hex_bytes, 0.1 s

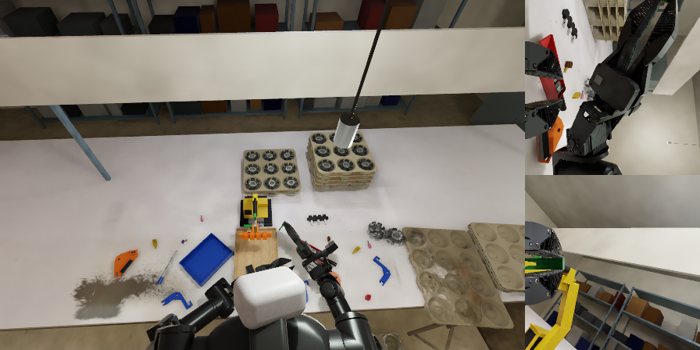R 104 1012 560, -59 -44 68, 13 78 61, 15. L 128 1150 431, 92 -2 39, 39 -4 -92, 25. Camera 1258, 0 77 64, 100 0 0

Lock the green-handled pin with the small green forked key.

78B77390A90B6C7743FFF800800800800800800BAB
